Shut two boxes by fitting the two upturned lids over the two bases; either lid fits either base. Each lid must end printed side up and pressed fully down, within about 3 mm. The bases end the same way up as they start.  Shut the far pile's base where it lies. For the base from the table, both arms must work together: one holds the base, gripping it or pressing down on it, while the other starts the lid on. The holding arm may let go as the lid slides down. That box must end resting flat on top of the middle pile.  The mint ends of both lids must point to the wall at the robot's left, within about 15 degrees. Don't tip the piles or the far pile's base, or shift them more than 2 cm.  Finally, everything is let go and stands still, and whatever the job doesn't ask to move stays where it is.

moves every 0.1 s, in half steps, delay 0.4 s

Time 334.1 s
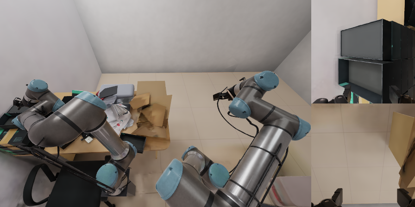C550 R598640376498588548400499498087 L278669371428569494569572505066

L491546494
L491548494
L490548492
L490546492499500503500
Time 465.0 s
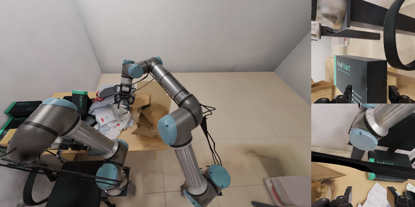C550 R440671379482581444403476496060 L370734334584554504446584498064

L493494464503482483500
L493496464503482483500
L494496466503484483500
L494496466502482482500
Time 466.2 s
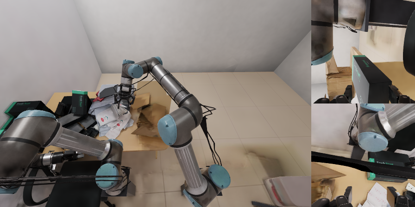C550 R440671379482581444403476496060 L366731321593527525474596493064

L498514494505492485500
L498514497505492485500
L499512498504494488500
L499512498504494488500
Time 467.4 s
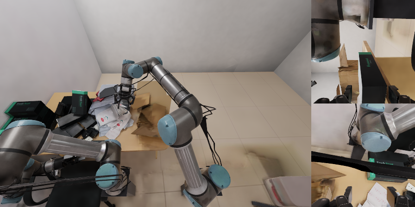C550 R440671379482581444403476496060 L366735319593508535492600497064

L499508498503496493500
L499508498503496493500
L498508501503496493500
L498508501502496492500
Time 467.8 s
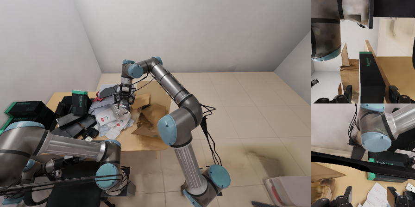C550 R440671379482581444403476496060 L366736319593505536495600498064

L498506501503498493500
L498504501
hold
hold
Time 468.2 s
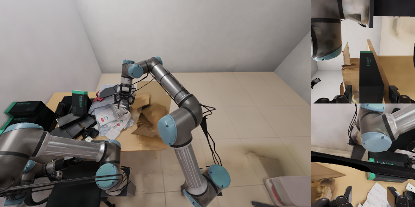C550 R440671379482581444403476496060 L366737319593503537497600499064

hold
hold
hold
hold
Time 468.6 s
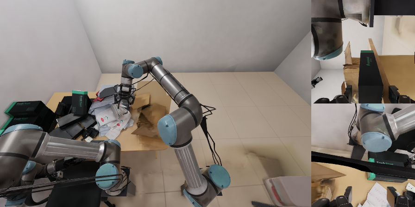C550 R440671379482581444403476496060 L366738319593500537500600500064

hold
L506502501500500500505
L512504504500500500505
L519506507500502500505
L524506508500502500505
L528504510
L531504511
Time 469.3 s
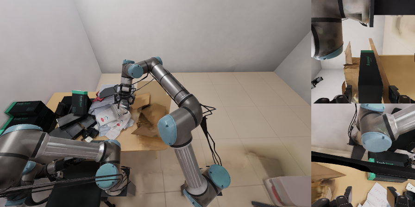C550 R440671379482581444403476496060 L366738319593500538500600500064

L531502511
L531500511
L529500512
L527500511
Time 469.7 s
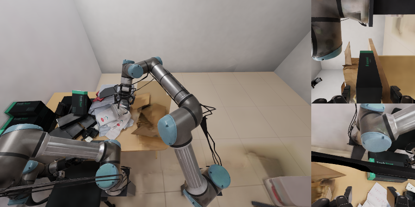C550 R440671379482581444403476496060 L368739320593499537501600500069

L525498510
L523498509
L522498507
L519498507
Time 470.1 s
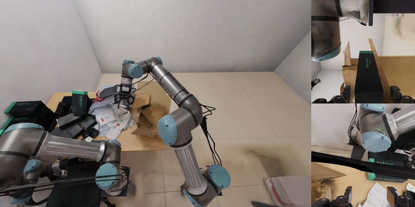C550 R440671379482581444403476496060 L372739321593499537501600500069

L516500506
L514500507
L513500506
L513498506
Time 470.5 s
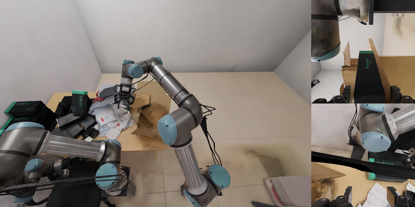C550 R440671379482581444403476496060 L375739323593499537501600500069

L512498504
L512498504
L510498505
L509498503
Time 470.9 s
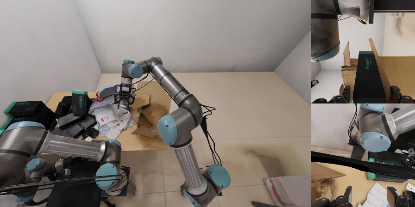C550 R440671379482581444403476496060 L376739323593499537501600500069

L509500503
L509500503
L509500503
L509498503
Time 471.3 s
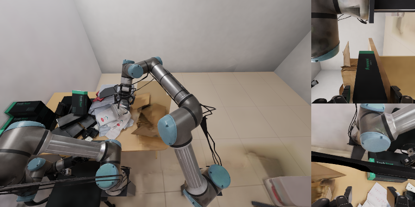C550 R440671379482581444403476496060 L378739324593499537501600500069

L509498503
L509498503
L509498503
L507500503
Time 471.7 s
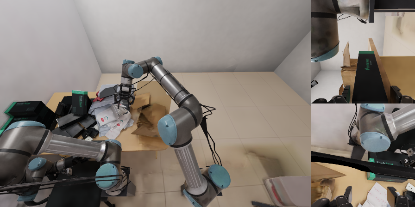C550 R440671379482581444403476496060 L378739324593499537501600500069

L507500503
L504500502
hold
hold
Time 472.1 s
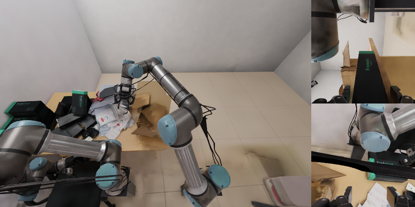C550 R440671379482581444403476496060 L380739324593499537501600500069

hold
L500498500498500501460
L500498500498500501460
L500498500498500501460
hold
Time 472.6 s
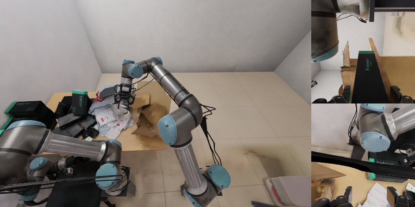C550 R440671379482581444403476496060 L380739325593499537501600500069

L502500499500500500460
L502500499500500500460
L500500500500500500460
L500500500500500500460
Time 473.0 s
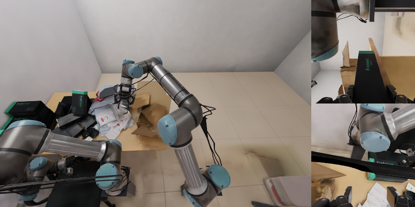C550 R440671379482581444403476496060 L380739325593500537500600500057

hold
hold
hold
hold
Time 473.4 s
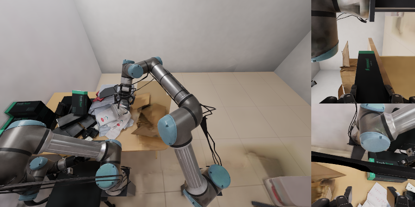C550 R440671379482581444403476496060 L380739325593500537500600500047

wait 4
L497488499
L494478499
L490466499
L487458499500498500490
L490466499
L483470499
L476472499500494500490
L467474500500494500490
L461474499500492500490
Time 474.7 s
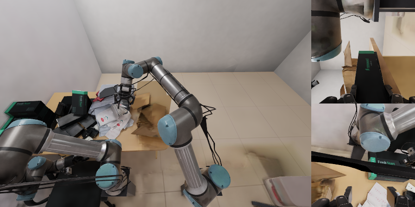C550 R440671379482581444403476496060 L379736325593500537500600500047

L458474499500492500490
L456474498500492500490
L456474498500492500490
L463478498500494500490
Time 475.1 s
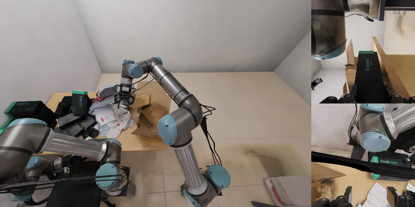C550 R440671379482581445403476496060 L377732325592500539500600500047

L464476500500494500490
L464476500500492500490
L462472501500492500490
L461470502501490502490
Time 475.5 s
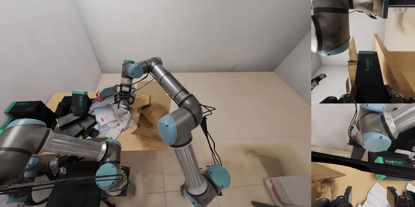C550 R440671379482581445403476496060 L372729325591500542500600500047

L461470502501490502490
L460468500501490502490
L460468500500490500490
L465474501500490500490
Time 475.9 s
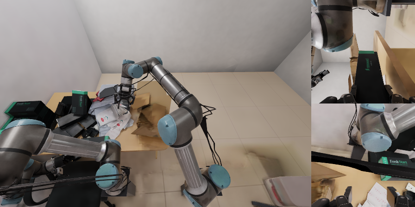C550 R440671379482581445403476496060 L368727325590500544501600500047

L469470504500488500490
L474466508500486500490
L478460510500486500490
L479458511500484500490
